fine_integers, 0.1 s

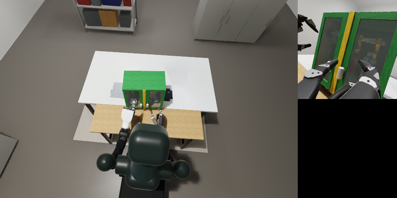R 423 -38 216, 74 63 24, 58 -77 25, 41, tips 21 65 204, 17 125 203, 3 69 135, -20 76 137, -43 84 138. L 420 113 238, 91 -33 -26, 26 -2 96, 43, tips 6 83 186, 9 145 182, 20 97 133, 42 104 129, 65 111 125. Camera -82 -16 1277, 49 2 -87, 9 -100 2
42320,-3789,21583,-15450,-8154,-21791,4133,2131,6524,20413,1726,12494,20254,337,6874,13468,-2022,7636,13680,-4308,8441,13801,41952,11251,23809,15251,11476,8030,4309,559,8269,18554,939,14540,18150,1959,9685,13263,4188,10379,12898,6466,11079,12535

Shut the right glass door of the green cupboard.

done
